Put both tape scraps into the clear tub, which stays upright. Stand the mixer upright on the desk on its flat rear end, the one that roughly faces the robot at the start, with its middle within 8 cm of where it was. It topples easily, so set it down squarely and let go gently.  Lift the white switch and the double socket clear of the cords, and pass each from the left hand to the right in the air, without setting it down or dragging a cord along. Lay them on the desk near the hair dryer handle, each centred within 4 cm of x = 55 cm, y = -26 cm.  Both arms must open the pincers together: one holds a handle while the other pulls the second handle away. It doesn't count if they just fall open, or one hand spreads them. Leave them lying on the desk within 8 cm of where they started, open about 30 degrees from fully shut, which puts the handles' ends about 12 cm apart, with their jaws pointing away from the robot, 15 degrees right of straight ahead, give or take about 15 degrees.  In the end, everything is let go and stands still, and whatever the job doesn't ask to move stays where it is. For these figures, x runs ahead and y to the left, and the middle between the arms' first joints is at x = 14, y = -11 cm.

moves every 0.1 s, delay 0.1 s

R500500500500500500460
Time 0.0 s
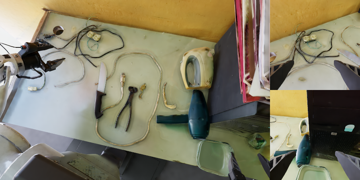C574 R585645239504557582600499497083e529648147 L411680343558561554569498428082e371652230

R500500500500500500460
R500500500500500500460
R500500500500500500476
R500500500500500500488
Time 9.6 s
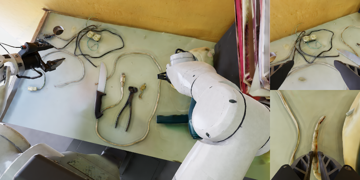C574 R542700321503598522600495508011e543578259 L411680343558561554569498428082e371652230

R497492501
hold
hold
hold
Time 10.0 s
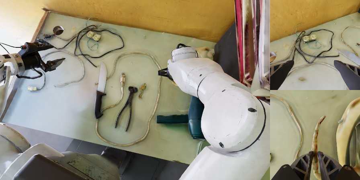C574 R542695322503597523600495508011e545574255 L411680343558561554569498428082e371652230

R501498496e501497498
R504495485499501499490e503490493
R508491471497502498490e504481487
R509487457495504499490e505474482
R508484445494505499490e505469476
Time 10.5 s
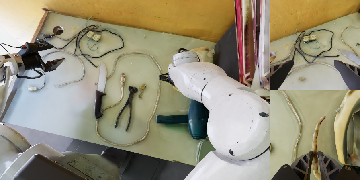C574 R543693313504598519600494506011e546569252 L411680343558561554569498428082e371652230

R506482436493506499490e505466471
R501481429492507499490e504466467
R496481427493506500490e503468464
R491482428493506501490e502471464
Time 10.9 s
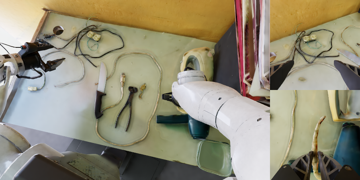C574 R545686286507599508600493498011e548556240 L411680343558561554569498428082e371652230

R489485432493506501490e501476466
R487488442494504501490e501482470
R488491456496503501490e500487476
R492494474e500492485
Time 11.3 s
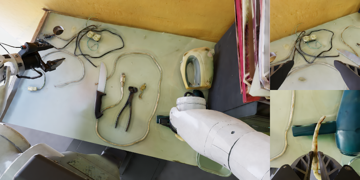C574 R540681260506600498599494492011e549548228 L411680343558561554569498428082e371652230

R497497490e500496493
hold
hold
hold
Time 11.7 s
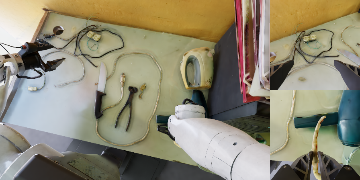C574 R538680255505600497599494491011e550546224 L411680343558561554569498428082e371652230

hold
R504499498501504501490e504500494
R511498493503513504490e514501478
R514499487506523508490e525504460
R509502482508529512490e531510449
R500505481507529514490e529515447
